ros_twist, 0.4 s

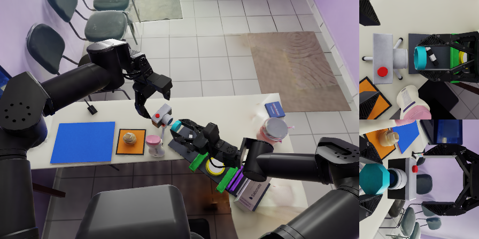R 444 -73 126, 61 73 -31, 77 -64 0, 50. L 500 -6 167, -22 -24 -94, -75 66 0, 102. Camera 81 -72 919, 45 -2 -89, -4 -100 0

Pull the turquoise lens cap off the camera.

right_twist: {linear: {x: 0.066, y: -0.081, z: -0.046}, angular: {x: -0.59, y: 0.33, z: 0.17}}
right_gripper: {position: 0.007}
left_twist: {linear: {x: 0.000, y: 0.001, z: 0.000}, angular: {x: 0.00, y: 0.00, z: 0.00}}
left_gripper: {position: 0.103}
